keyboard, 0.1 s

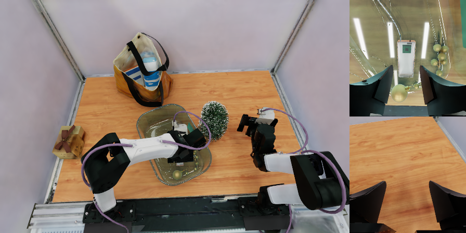R 344 788 488, 18 23 96, 98 1 -18, 88. L 7 839 336, -3 91 42, 100 0 7, 54. Camera 872, -1 83 55, 100 2 0

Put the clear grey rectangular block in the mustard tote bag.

L> f2 w1
